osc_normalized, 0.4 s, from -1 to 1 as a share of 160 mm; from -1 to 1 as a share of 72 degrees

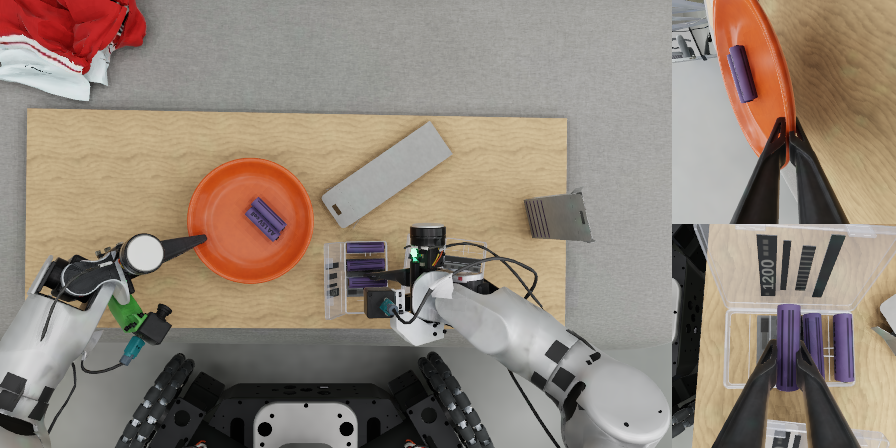R 217 -74 41, 3 65 -76, 99 6 9, 13. L 257 143 72, 31 -77 -56, -23 51 -83, 4. Camera 287 7 830, 0 -4 -100, 4 -100 4

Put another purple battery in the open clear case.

[0.000, 0.001, -0.019, 0.007, -0.001, 0.006, 1.00, 0.000, 0.000, 0.000, 0.000, 0.000, 0.000, 1.00]
